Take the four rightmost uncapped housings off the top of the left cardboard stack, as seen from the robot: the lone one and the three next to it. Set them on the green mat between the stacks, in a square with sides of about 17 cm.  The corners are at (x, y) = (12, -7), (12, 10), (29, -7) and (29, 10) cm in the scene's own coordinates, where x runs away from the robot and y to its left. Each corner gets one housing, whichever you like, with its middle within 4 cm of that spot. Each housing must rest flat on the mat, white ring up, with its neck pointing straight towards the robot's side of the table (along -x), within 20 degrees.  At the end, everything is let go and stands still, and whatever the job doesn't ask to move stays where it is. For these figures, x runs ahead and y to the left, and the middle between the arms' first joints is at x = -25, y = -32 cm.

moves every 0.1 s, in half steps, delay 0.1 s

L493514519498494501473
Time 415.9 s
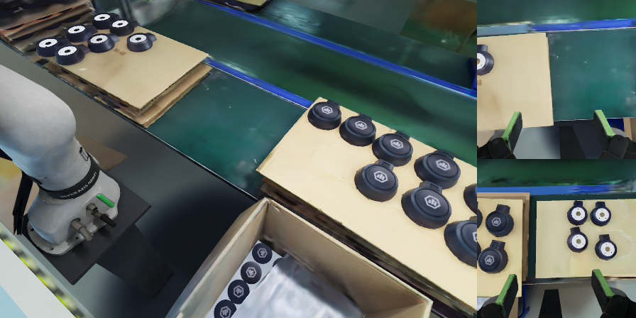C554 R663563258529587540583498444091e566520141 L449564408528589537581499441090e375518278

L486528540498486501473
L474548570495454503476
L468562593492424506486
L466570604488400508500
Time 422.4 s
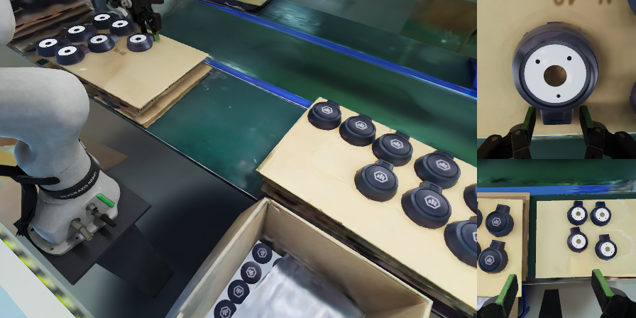C554 R663563258529587540583498444091e566520141 L421634491500600500418500557055e407514384

L499496498498500501460
L497498499498500501460
L499498498498500501460e515498497
L499480498498500501460e518492491
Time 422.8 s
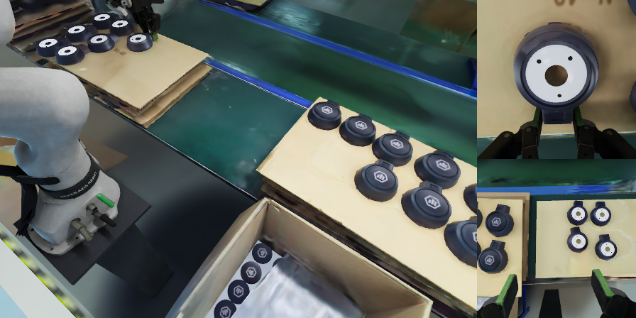C554 R663563258529587540583498444091e566520141 L421634490500600500418500557041e407514384

L502460499
L502440499
L501428497
L499434498
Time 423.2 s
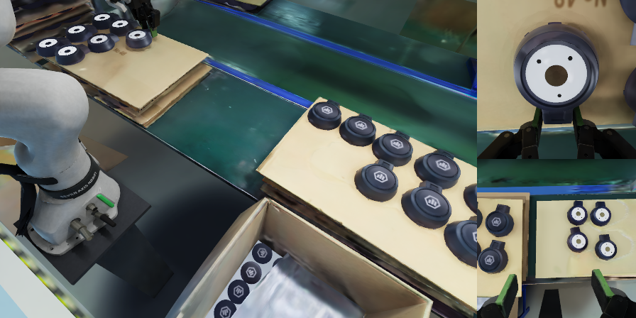C554 R663563258529587540583498444091e566520141 L421629490500600501418499557041e409512382

L499446498
L500468500
L501486502
L501498504
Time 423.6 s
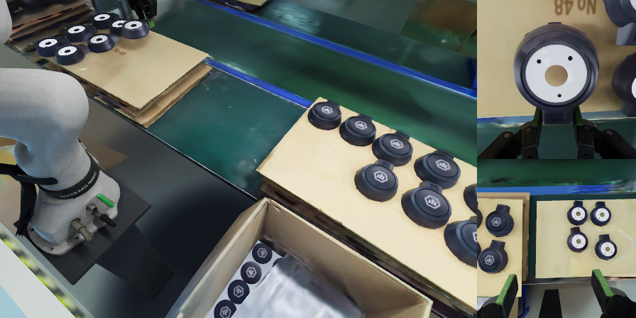C554 R663563258529587540583498444091e566520141 L421621490499600501418499557041e409509379

L501502504
L502502506
L501502509
L501504509
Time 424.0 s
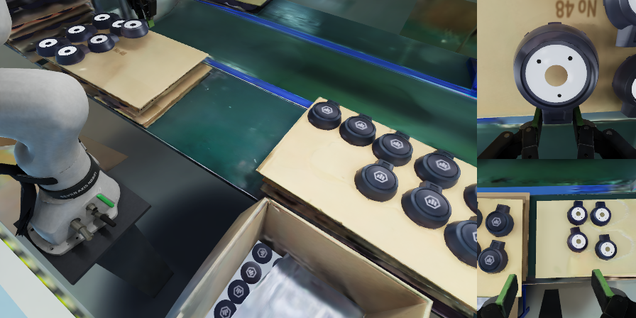C554 R663563258529587540583498444091e566520141 L421620489500600500418500557041e409509378

L501506509
L502506506
L501502502
L500500500
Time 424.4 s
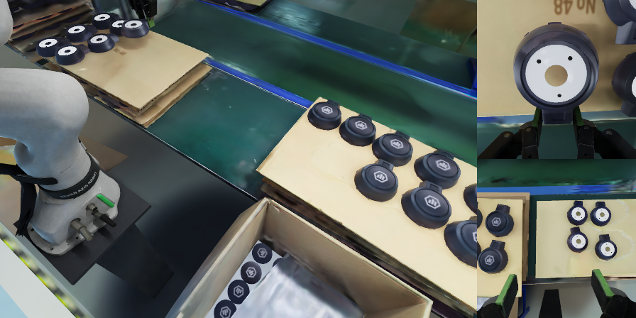C554 R663563258529587540583498444091e566520141 L421621490500600499418500557041e409510380

hold
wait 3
L520498480500504500490
L538498463500508500490
L575500429500536500490
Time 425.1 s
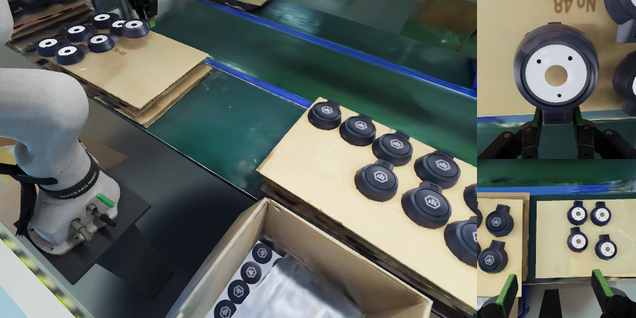C554 R663563258529587540583498444091e566520141 L422621490500600499418500558041e410510379

L600500398500562500490
L613498380503586501490
L611494374506602501490
L602494375508610502490
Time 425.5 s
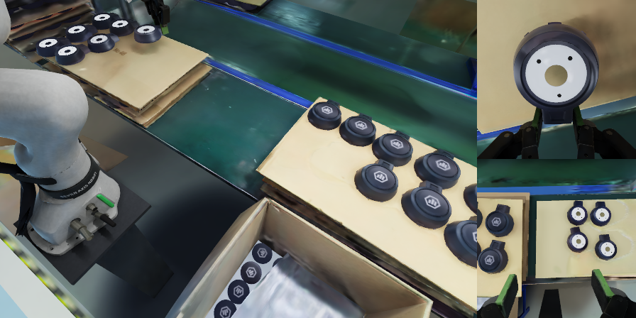C554 R663563258529587540583498444091e566520141 L436622481501600496436504576041e412508376

L596496377508614502490
L591498380511616502490
L590500383511618502490
L591500384511618502490
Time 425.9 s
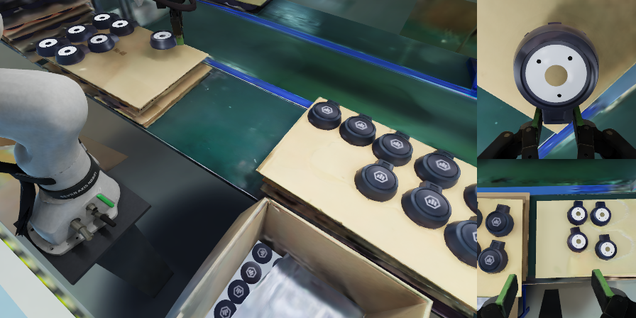C554 R663563258529587540583498444091e566520141 L457622462502600495496505600041e416502366

L593500386511618502490
L593500391510618501490
L594500392512618499490
L594504395512618499490
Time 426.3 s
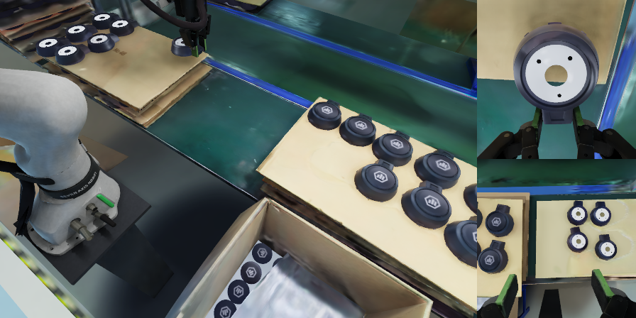C554 R663563258529587540583498444091e566520141 L475622445501600495554504584041e419499359

L595506397512618499490
L595510397511616498490
L596514398511618498490
L595518401511618498490
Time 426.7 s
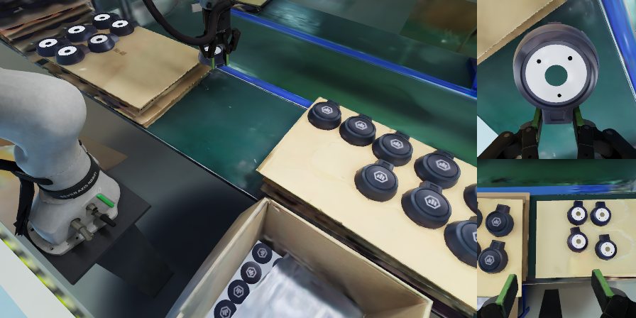C554 R663563258529587540583498444091e566520141 L493623428500600496593501537041e422498354

L597522404511618498490
L602532404508616497490
L609542404508616497490e540516514
L610566408505592497490e552528535
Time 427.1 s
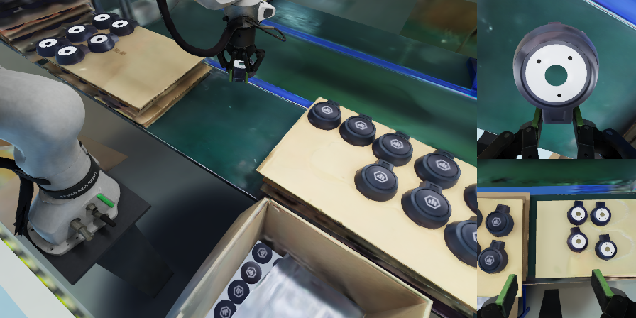C554 R663563258529587540583498444091e566520141 L508625411499600498597501478041e426498353

L611584415504570495490
L587600443502540496490
L563612468501522494490
L537606495501508494490
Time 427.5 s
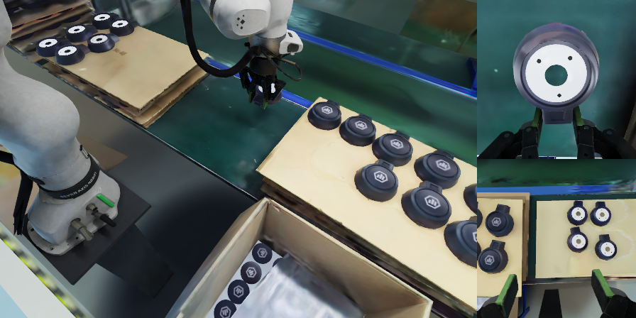C554 R663563258529587540583498444091e566520141 L522636396498600499583501445041e434502358

L524594508
L520574508504496495490
L520556508504496495490
L521540503506496494490
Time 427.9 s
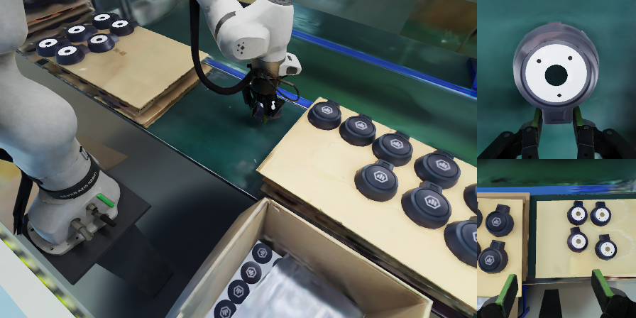C554 R663563258529587540583498444091e566520141 L523650396497600498581501442041e440509366

L520532501506496494490
L519524500506496494490
L517520501506496494490
L517516501506498494490
